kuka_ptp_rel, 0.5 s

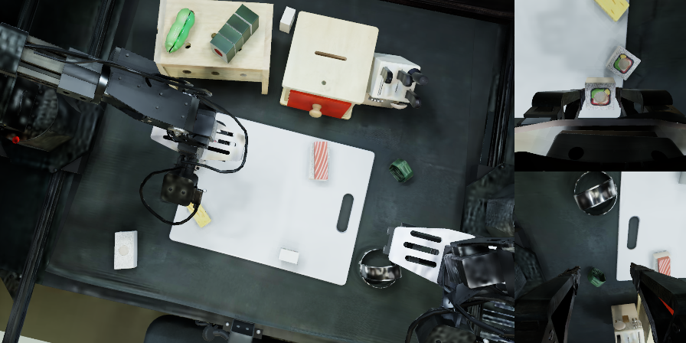R joints 22 -17 29 -1 78 -64, -93 -224 184, 1 0 -100, 5 100 0, 52. L joints 1 5 28 0 56 92, 11 133 65, -1 0 -100, 4 100 0, 36. Camera -106 13 721, 13 3 -99, 21 -98 0

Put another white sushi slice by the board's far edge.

R: GRIP(51.9)
L: PTP_REL {A1 -13.80, A2 9.07, A3 -12.87, A4 0.08, A5 3.58, A6 -14.26}
L: GRIP(25.1)
